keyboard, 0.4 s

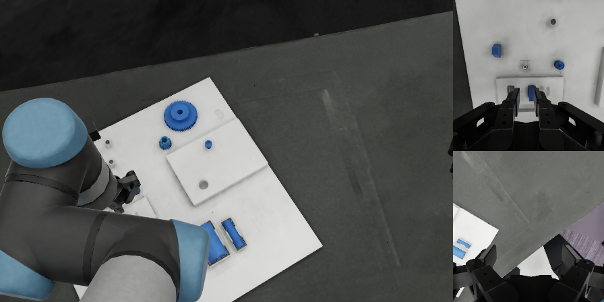R 288 458 159, 1 100 1, 88 0 -47, 85. L -187 709 207, 0 100 0, 87 0 49, 20. Camera 777, 0 91 40, 100 0 0

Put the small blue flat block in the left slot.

L> a52 f3 w21 e3
